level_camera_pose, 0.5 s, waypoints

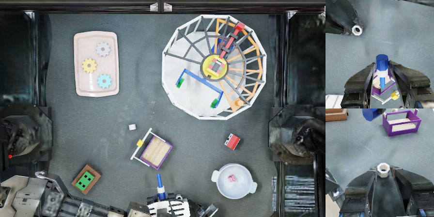R 70 872 -346, -68 36 64, 69 0 73, 21. L 4 796 -300, -1 100 0, -99 -1 -17, 22. Camera 897, 1 100 -3, 100 -1 0
R518718164432536564569500573021 L501699175499600500401499483022

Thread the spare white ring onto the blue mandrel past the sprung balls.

R531691176445562556576510564011 L501699175499600500401499483000
